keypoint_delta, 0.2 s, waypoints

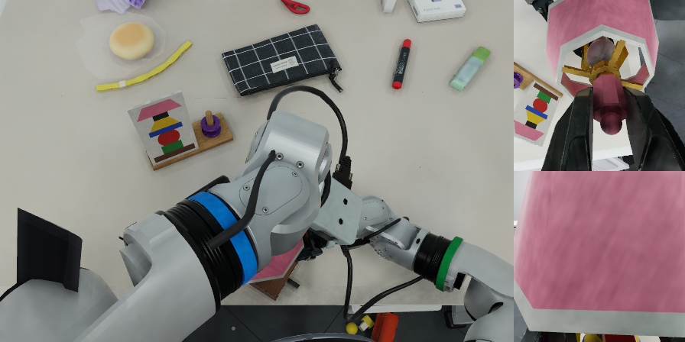R -1 523 155, -95 -19 -25, -25 -1 97, 46. L 0 431 152, -16 99 6, -29 1 -96, 21. Camera 671, 0 90 44, 100 0 0

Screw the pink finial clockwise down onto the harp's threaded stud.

R500500500489500544511500456 L494504491509500543514500492
